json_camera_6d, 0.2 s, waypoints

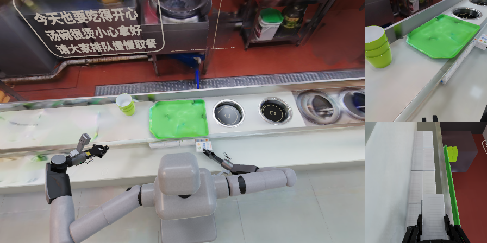R 150 203 1312, -82 -51 28, -2 -46 -89, 35. L -448 154 1127, 55 -20 81, 72 61 -33, 10. Camera 1322, -2 -46 -89
{"right": {"position": [0.150, 0.203, 1.312], "rotation": [-0.579, 0.730, -0.364, -0.016, -0.457, -0.889], "gripper": 0.035}, "left": {"position": [-0.448, 0.154, 1.127], "rotation": [0.432, -0.765, -0.478, 0.716, 0.613, -0.334], "gripper": 0.010}}

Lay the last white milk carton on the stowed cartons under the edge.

{"right": {"position": [0.149, 0.197, 1.315], "rotation": [-0.571, 0.736, -0.363, -0.021, -0.455, -0.890], "gripper": 0.024}, "left": {"position": [-0.448, 0.155, 1.127], "rotation": [0.432, -0.765, -0.478, 0.716, 0.613, -0.334], "gripper": 0.010}}
